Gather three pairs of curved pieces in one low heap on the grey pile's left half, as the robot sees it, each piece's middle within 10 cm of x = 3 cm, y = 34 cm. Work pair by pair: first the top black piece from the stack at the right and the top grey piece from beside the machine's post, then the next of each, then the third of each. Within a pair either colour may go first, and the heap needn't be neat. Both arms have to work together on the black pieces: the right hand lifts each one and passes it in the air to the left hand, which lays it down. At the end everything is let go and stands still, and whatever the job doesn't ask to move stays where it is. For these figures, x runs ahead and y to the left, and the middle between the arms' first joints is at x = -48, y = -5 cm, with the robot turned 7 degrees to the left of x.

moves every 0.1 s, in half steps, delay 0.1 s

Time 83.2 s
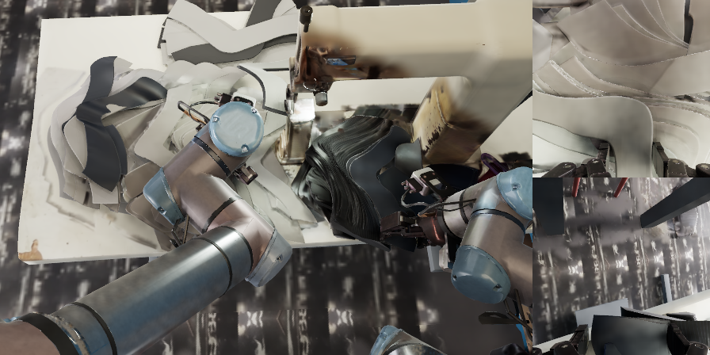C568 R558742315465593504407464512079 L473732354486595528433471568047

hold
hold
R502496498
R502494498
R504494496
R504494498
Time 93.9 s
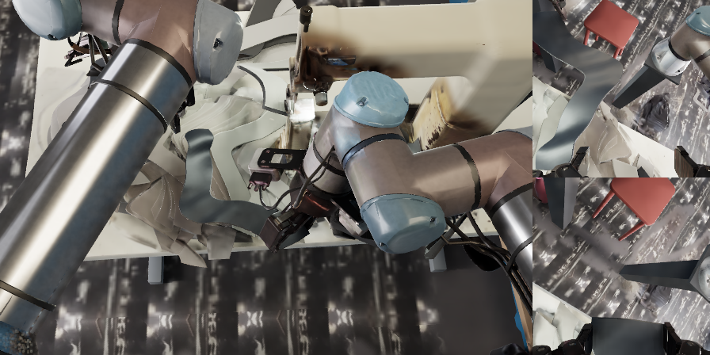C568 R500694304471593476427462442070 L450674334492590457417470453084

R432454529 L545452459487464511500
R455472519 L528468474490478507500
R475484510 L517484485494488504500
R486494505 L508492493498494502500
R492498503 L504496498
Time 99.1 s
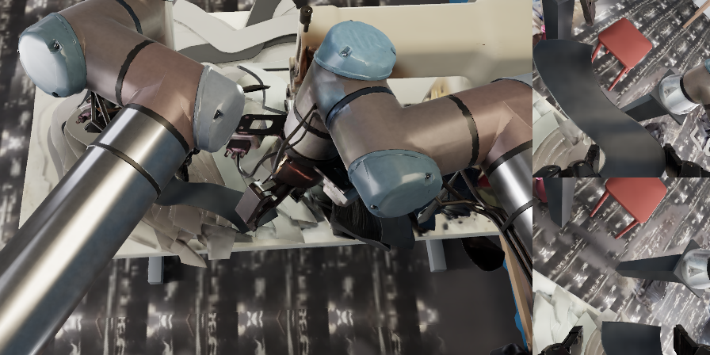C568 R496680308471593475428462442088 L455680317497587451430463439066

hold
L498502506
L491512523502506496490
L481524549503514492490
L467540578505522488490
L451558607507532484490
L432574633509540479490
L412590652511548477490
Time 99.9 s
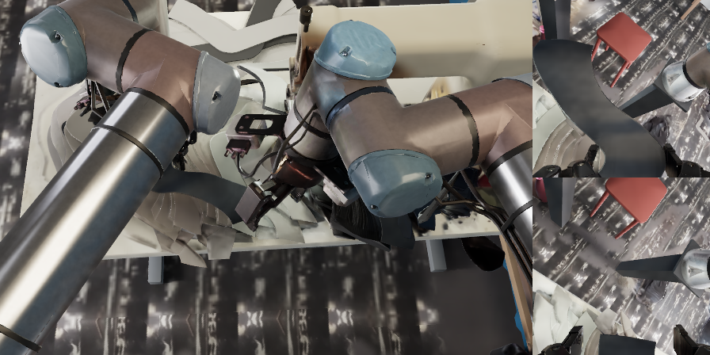C568 R496680309471593475428462442088 L451686327497589454422469446066

L392602663510554475490
L375614667512558475490
L358620666510560475490
L348624656511560477490
L343622643509556479490
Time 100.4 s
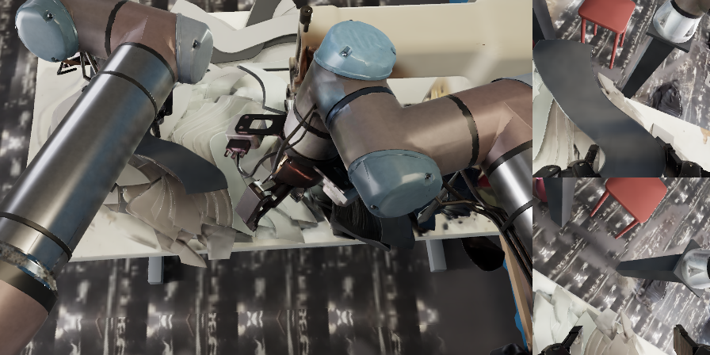C568 R496680309471593476428462442088 L436700349496591459408481467066

L348616624507552484490
L358604603505546486490
L379588580505538490490
L408566558503528492490
L438544536502518496490
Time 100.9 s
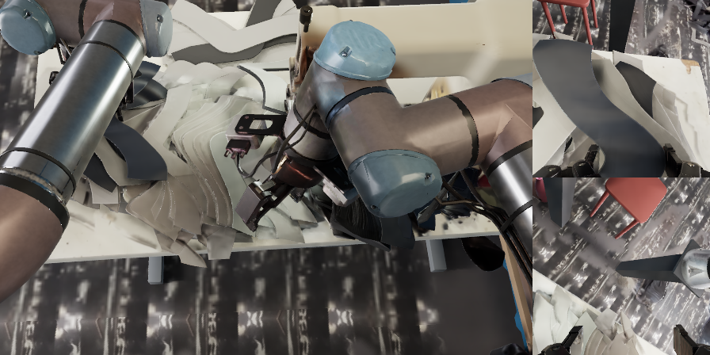C568 R496680309471593475428462442088 L414716367494593464401491491066

L463526520502512498490
L481514511500506498490
L490508507
L496504504
hold
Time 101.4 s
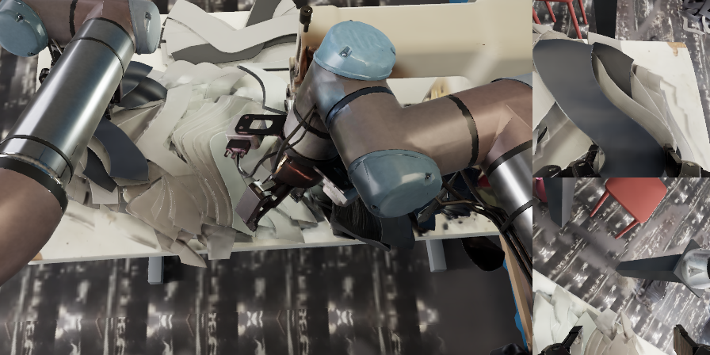C568 R496680309471593475428462442088 L409720370494593465400492498066

hold
hold
hold
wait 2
L500498498500500502514
L500498498500500502514
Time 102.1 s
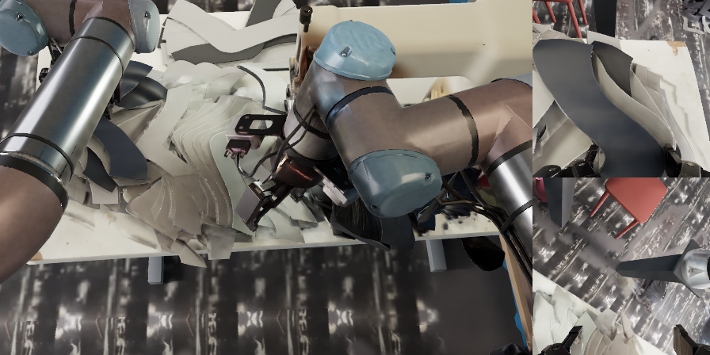C568 R496680308471593475428462442088 L408721370494593465400493498066

L500496498500500502514
L500496498500500500514
L500492500500500500508
L500488502
L502478506
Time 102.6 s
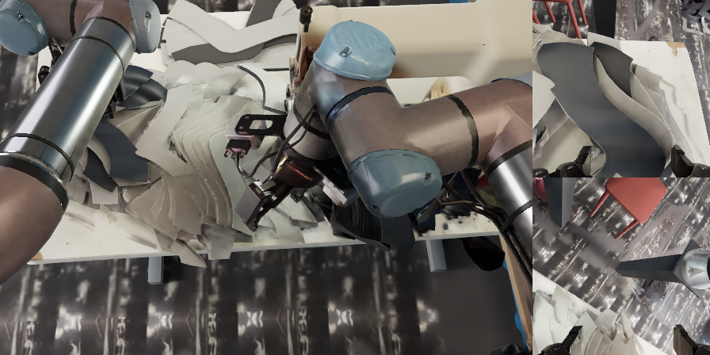C568 R496680308471593475428462442088 L408721370493593464400492498079

L503466510
L509440509
L512418507
L521392491
L528370472
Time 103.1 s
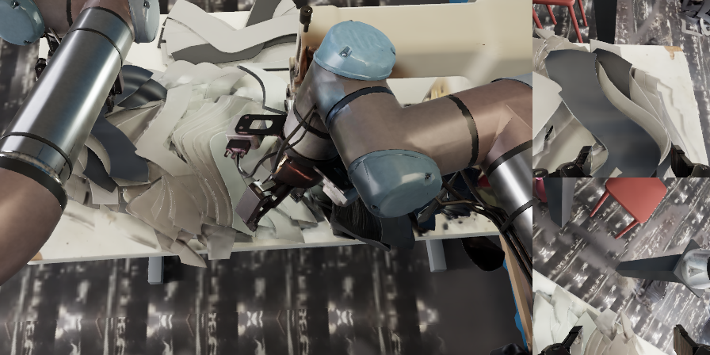C568 R496680308471593475428462442088 L409714371493593464400492498079

L537364448502500500508
L543360427502500500508
L541378419502500500508
L539396417502500500508
L528428436
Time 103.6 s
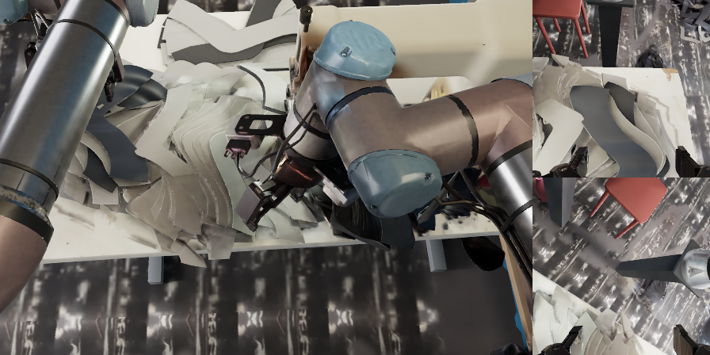C568 R496680308471593475428462442088 L415693362493593465400492498087

L519456457
L510476475
L505488488
L502494494
L502496498
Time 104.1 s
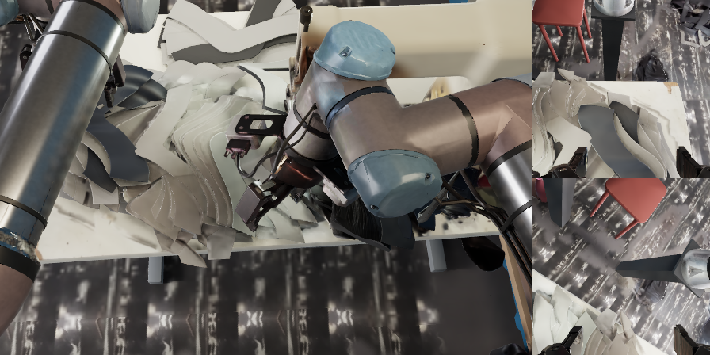C568 R496680308471593475428462442088 L417688357493593465400492498087

hold
hold
hold
hold
hold
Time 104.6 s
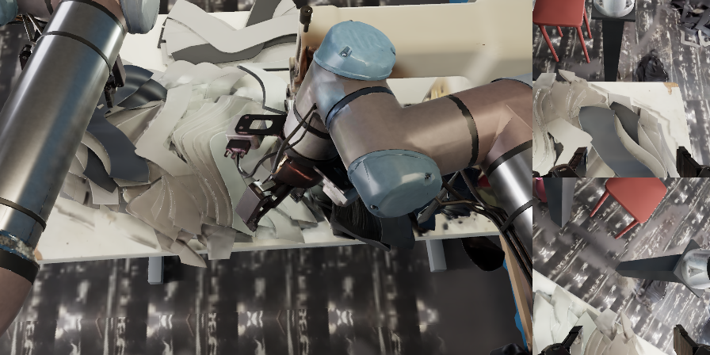C568 R496680308471593475428462442088 L417688357493594465400492498087

hold
hold
hold
hold
hold
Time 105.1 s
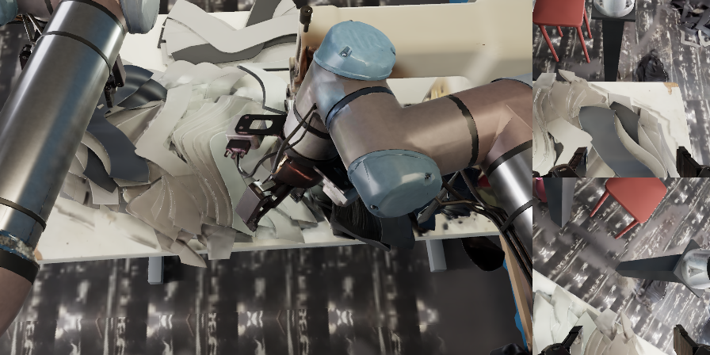C568 R496680308471593475428462442088 L417688357493594465400492498087

hold
hold
hold
hold
hold
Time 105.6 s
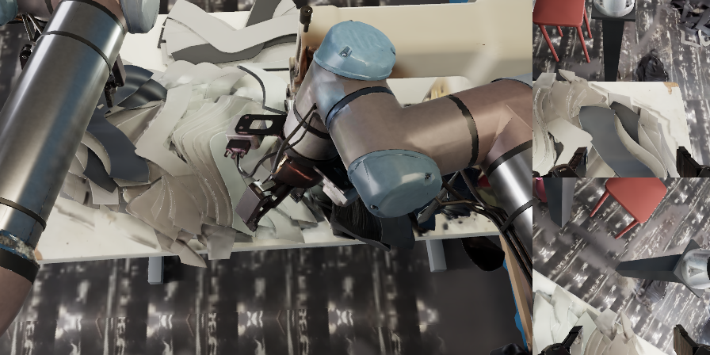C568 R496680308471593475428462442088 L417688357493594465400492498087

done
